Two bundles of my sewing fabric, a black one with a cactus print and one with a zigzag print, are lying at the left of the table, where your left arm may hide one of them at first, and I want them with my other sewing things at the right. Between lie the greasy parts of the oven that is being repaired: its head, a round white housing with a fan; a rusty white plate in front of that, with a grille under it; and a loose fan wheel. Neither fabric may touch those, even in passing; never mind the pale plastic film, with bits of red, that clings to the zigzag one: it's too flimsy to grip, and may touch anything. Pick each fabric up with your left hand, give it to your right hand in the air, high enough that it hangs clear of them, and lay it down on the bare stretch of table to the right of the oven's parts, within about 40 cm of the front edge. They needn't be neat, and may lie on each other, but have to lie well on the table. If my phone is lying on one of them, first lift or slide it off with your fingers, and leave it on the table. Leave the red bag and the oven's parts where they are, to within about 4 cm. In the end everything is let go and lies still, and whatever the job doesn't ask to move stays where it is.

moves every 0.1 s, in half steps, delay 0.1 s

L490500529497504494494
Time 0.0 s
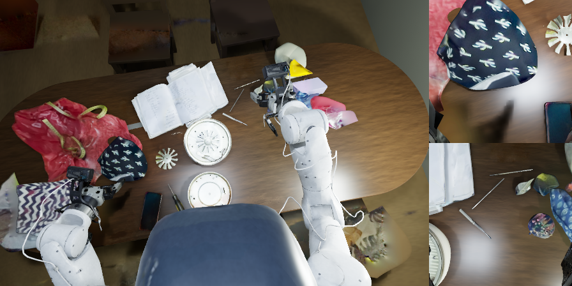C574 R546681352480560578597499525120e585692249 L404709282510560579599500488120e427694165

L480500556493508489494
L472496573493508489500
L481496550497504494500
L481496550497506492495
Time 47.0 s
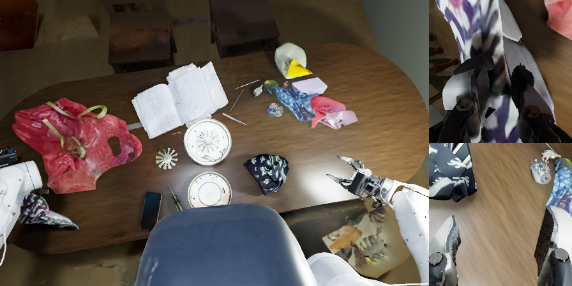C574 R606710291423534554540459582070e631650192 L335702267441581499572553545016e370629192

hold
hold
hold
hold
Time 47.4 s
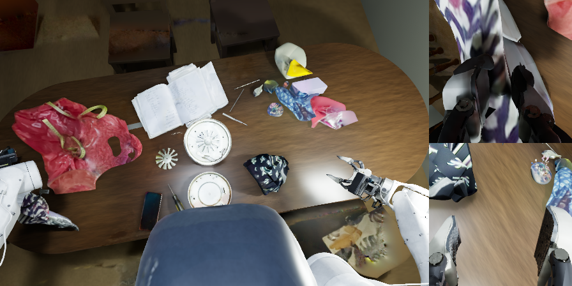C574 R606710291423534554540459582070e631650192 L335702267441581499572553545015e370629192

hold
hold
hold
hold
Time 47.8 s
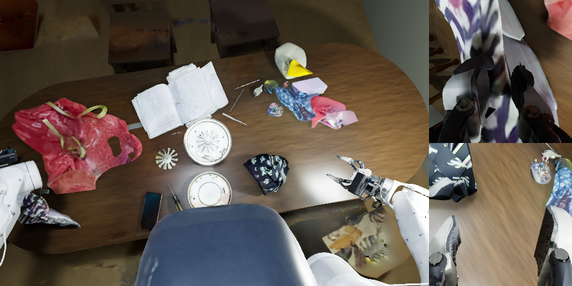C574 R606710291423534554540459582070e630650192 L335702267441581499572553545015e370629192

hold
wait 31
R466470513491504509507 L512474502503512496490
R431440529481508520507 L524446501507526495490
R412420534483506524512 L528430502509530493490
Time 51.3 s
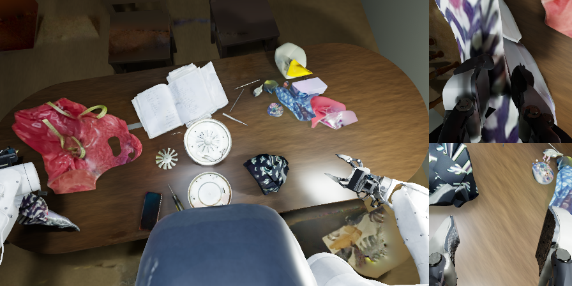C574 R600705294423533554545469584076e630649191 L337697267443582505577551539015e371627187

R412422534481506524508e505482505 L530430500509532493490
R413422532481506524512e509474511 L530430502509532493490
R411430528479504521508 L530432502509530493490
R424440524481504520512 L528444504509526495490
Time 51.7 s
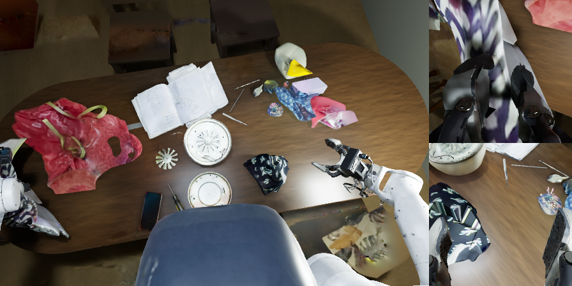C574 R583689302421528555555491583090e631647192 L344684267452585522587544522015e374621176

R437448520484502516508 L524456505507520495490e517474468
R445456519486504514500 L524462505505520495490e514474474
R462470513493502509500e501512508 L512476500502512498490
R460470511491500509507e499516508 L514478500504512499490
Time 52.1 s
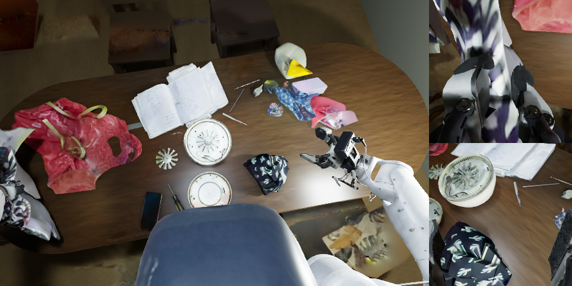C574 R572680306420526554557504582098e632645196 L348676268457585532590541512015e376617170

R453456518488504513507 L524474505505518497490
R443450520488504514505 L525464506505520495490
R460468511493502509500 L518476504505512497490
R458472508491502509507 L515476506505512497490
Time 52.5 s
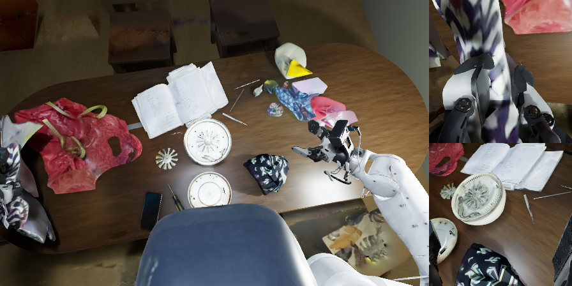C574 R564672309420523555559516579105e633645199 L352671269464585539592538503015e378616166

R450464513486504514507 L525474508505518497490
R436456511488502514505e502506529 L525468509506520497490
R457472506493502509500e502510518 L517480506505512497490e507490491
R455468504492502511508 L523478509505510495490e505490495
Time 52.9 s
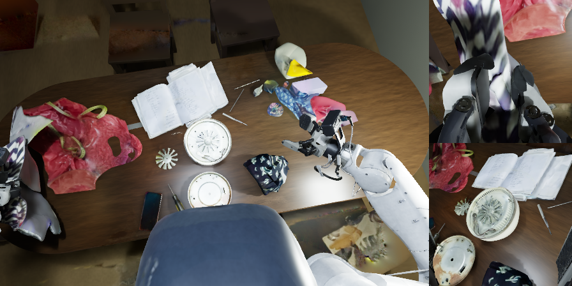C574 R554666312420520556560528575112e633645204 L357666271471584545593536493015e379616164

R447466507486504514507 L537474511503516492490
R433462505486502514500 L542468514503518492490
R453474504493500509500 L527476510503512494490
R452474499490500511500 L534476515505512493490
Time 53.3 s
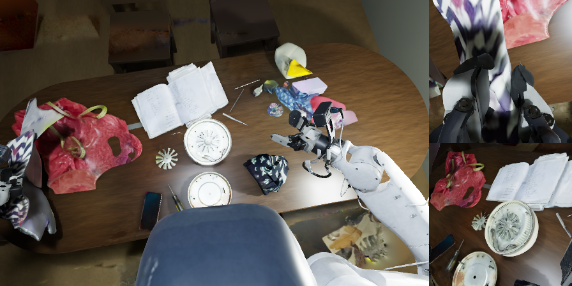C574 R544660313419518556558540571119e634644210 L364662273481585549594531483015e379616164

R443470502482502514500 L550472521506516489490
R432466497482500514500 L557468524504518488490
R432468497484500514500 L559472526504516488490
R430470494482500514500 L561474529506516489490e491496521
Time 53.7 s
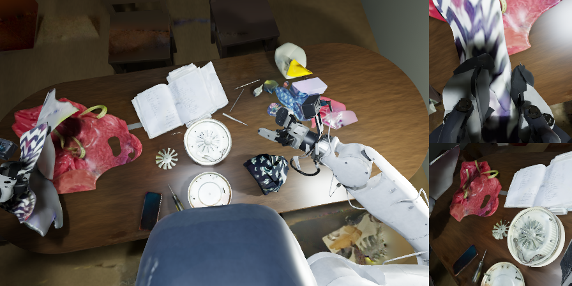C574 R533654314419518556555556562119e634641218 L375656277493585553593524474015e378617166

R432474493482500514500 L559478526506516489490e493494521
R431474488482500514500 L559486526503516490490
R429478486480500513500 L565490529503518490490
R429478486482500514500 L565490529504516488490
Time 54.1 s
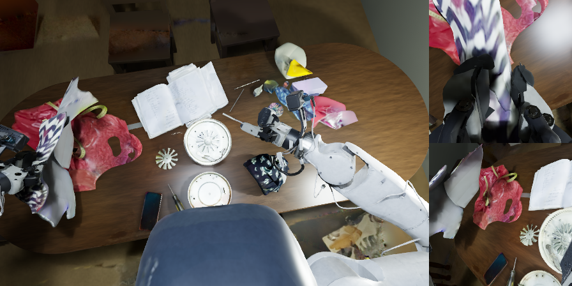C574 R519650313418518555549570551119e632636229 L388653283506583556591518463015e376618171

R429480486482500514500 L563490529502516488490
R428480484482500514500 L563488529504516488490
R428482482482500512500 L563488529504516488490e489508539
R428484482480500513500e467456562 L565486529504516488490
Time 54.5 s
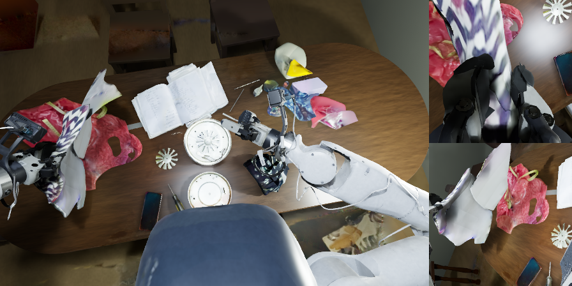C574 R505646311417517554542581540119e627630241 L401650288519580556588512453015e373621179

R426484482480500513500e461452561 L562490531504516488490
R428484482482500512500 L563490529504516488490
R428482482482500514500 L563490529504516488490
R429482484482500514500 L565488529504516488490
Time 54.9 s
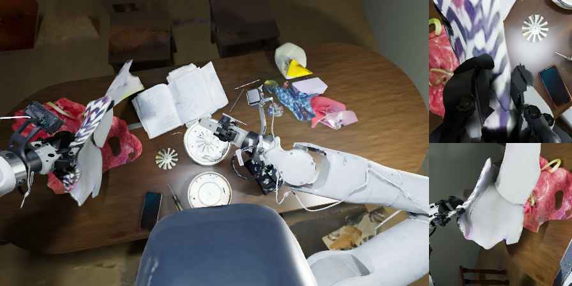C574 R491642308416516552534590526119e620623252 L413648294531577556582507444015e371624188

R435484487482500512500 L559488526503514490490
R457490492489500509500e464466529 L538490517501510492490
R466490495493500507500e467464522 L528492514501508494490
R470492498493502505500 L528492514503508494490
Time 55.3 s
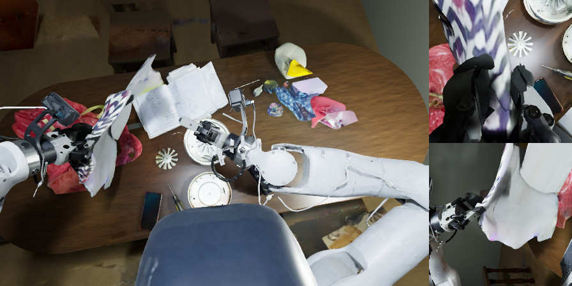C574 R481640306415515551527595517119e611618260 L422647298540574554578503438015e370628196

R468490496493502505500 L530492514503508494490
R472492496493502505500 L524492513501506494490
R478494497493500505500 L519494511
R484496498495500505500e481476505 L515496508503502496490
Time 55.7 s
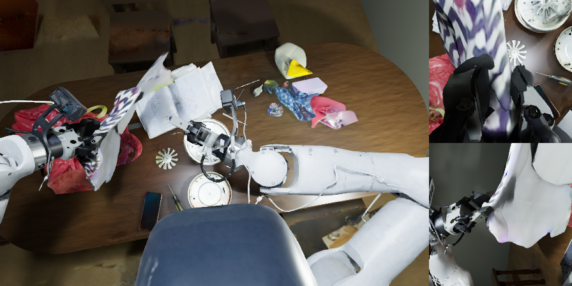C574 R475639305415515551524596512119e606615264 L427646300544573552575501434015e370630201

R488496498e484472502 L513496506502504498490
R490498501498502500500 L512498504
R490496501496502501500 L512498504500504498490
R490494501 L509496505
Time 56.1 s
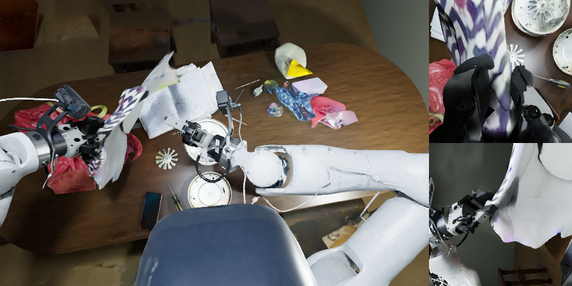C574 R473638304415515551522597509119e604612265 L430645301546572552574501433015e370631203

R490494501497500504500 L509496505501502496490
R494496501 L508498503
Re494484497
Re495484495
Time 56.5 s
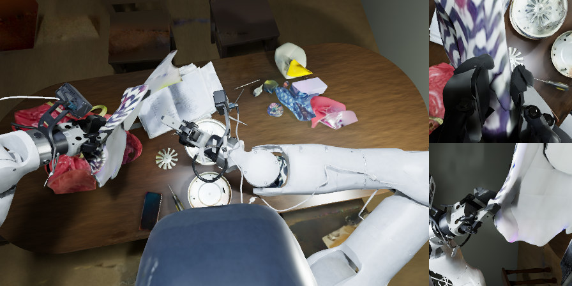C574 R471638304415514551520598507119e602611265 L431645302547571552573501432015e370632204

hold
hold
hold
hold
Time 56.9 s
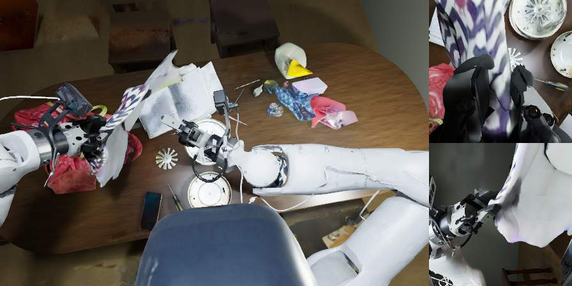C574 R471638304415514551521598508119e601610265 L431644302548571552573501432015e370632204

hold
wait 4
R477508519489502490500
R456516538480504481500
R461502531487504488500
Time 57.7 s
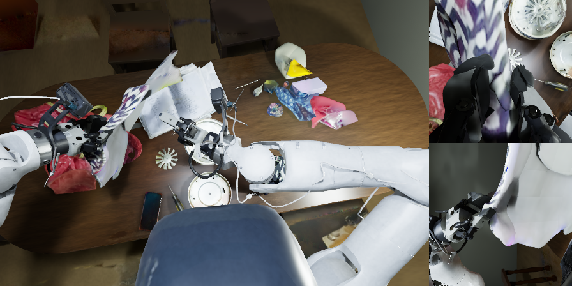C574 R467641308417524551528596499119e597607267 L431645302548571552573500432015e370632204

R461504531486504488500
R452516540478506481500e428456510
R459504531486504486500e439458504
R461506533488504486500
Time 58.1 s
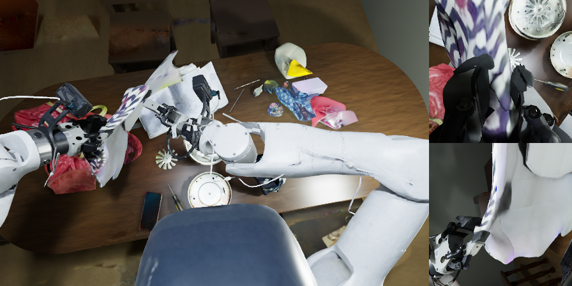C574 R459642314422538550537592487119e585602270 L431645302548571552573500432015e370632204

R456518540480506481500
R461510531486504486500
R464510525495500495496e449486503
R464520525e453492504
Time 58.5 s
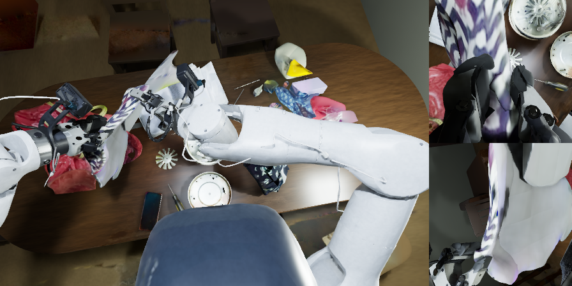C574 R452645320427550547544587477118e574599271 L431645302548571552573500432015e370632204

R468524526
R482514516
R484514510500502500493
R482514512500500500493
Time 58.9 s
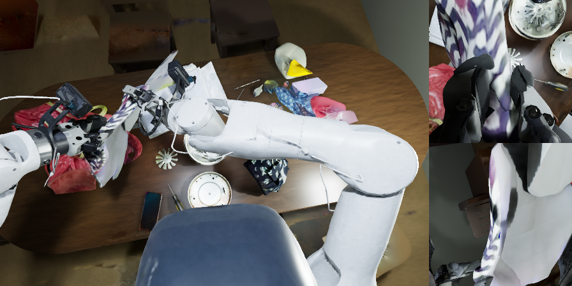C574 R447648324427550547544587477113e567599272 L431645302548571552573500432015e370632204

R483516510
R488512511
R489512507
R491512507e484498500
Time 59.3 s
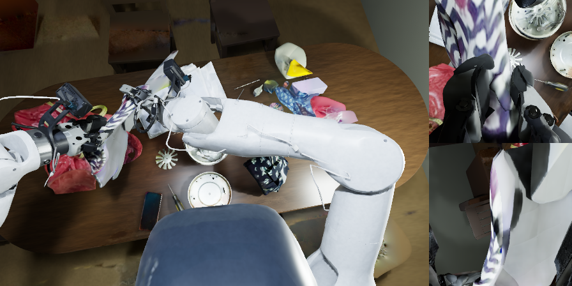C574 R444650326427550547545587477109e564600273 L431645302548571552573500432015e370632204

R489512507e484498500
R491508507
R493504505
R498506502500500500460
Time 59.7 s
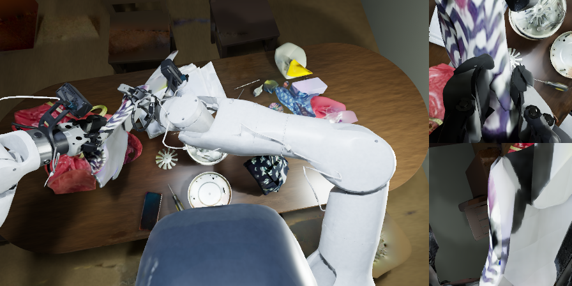C574 R442652327427550547545586477109e561600273 L431645302548571552573500432015e370632204

R500504500500500500460
R500504500500500500460
R500502498500500500460
R498500498500500500460
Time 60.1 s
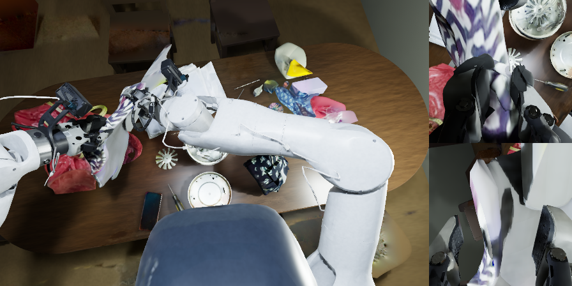C574 R442652327427550547545586477058e561601273 L431644302548571552573500432015e370632204

R498498498500500500460
R496494497500500502460
R496494497500500502460
R496496497500500502460
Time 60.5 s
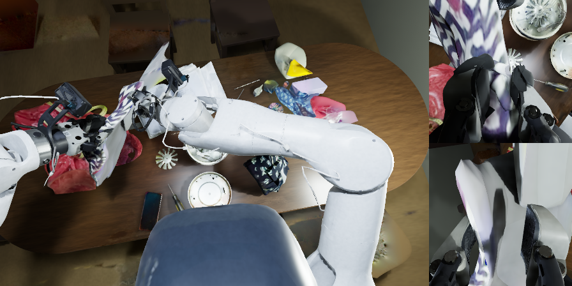C574 R443653328428551547545586477042e561601273 L431644302548571552574500432015e370632204

R496496497
R496496497
R498496498
R498496498
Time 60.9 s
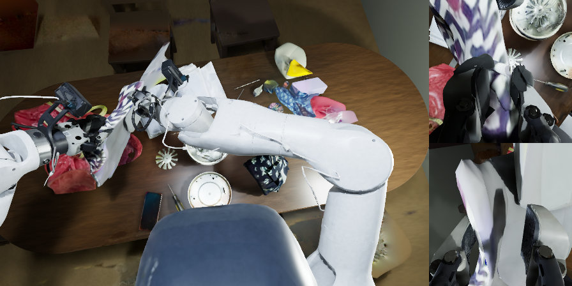C574 R442653328428550547545586477042e561601273 L431644302548571552574500432015e370632204

R498496498
hold
hold
hold
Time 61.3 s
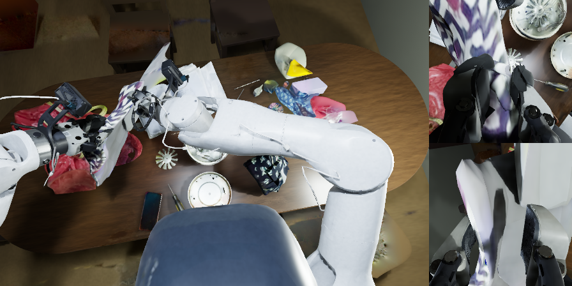C574 R442652327428550547545586477042e561601273 L431644302548571552574501432015e370632204

hold
hold
hold
hold
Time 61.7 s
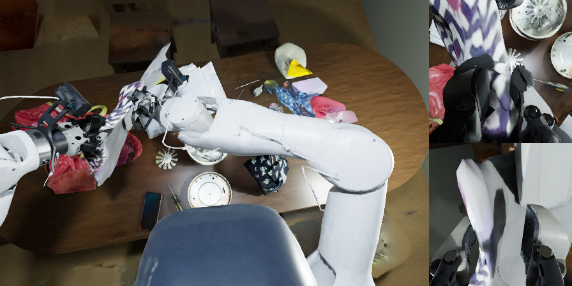C574 R442652327428550547544586477042e561601273 L431644302548571552574501432015e370632204

hold
hold
hold
hold
